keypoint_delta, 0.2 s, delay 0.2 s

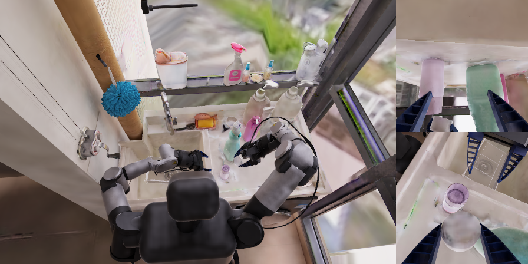R 209 1123 506, -62 77 -11, -40 -20 89, 50. L 51 1186 523, 74 65 16, -23 2 97, 77. Camera 1265, -1 85 52, 100 1 0

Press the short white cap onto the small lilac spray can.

R458517485441438496472461467 L500500500499500505501500496
